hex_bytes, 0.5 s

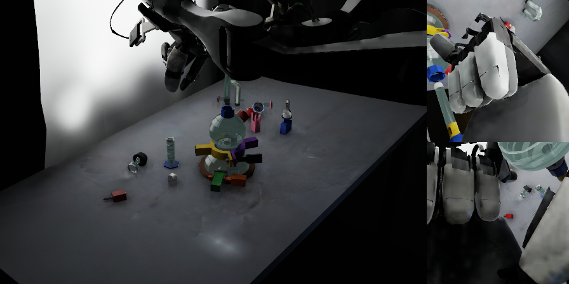R 34 381 1114, -7 48 88, 99 -3 10, 62, tips 42 117 70, 45 30 77, 27 74 5, 40 74 -9, 51 73 -27. L -78 527 1135, 24 86 -46, 43 33 84, 31, tips 35 -102 69, 35 -44 71, 12 -75 5, 24 -76 -10, 38 -77 -26. Camera 737, 0 51 86, 100 0 0

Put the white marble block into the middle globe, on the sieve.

6497EF8F1801800803D0E8008008008008008008008008008008008008008008008008008008008008009B5800800800800800800800800800800800800800800800
